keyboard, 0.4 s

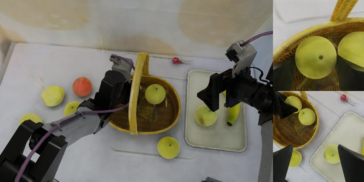R 221 617 281, -52 58 63, 84 19 51, 84. L -7 808 362, 41 56 72, 91 -22 -35, 67. Camera 864, 2 92 40, 100 -2 0

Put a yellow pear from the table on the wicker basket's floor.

R> a5 f10 s10 k4 l2 L> a1 r2 s1 z15
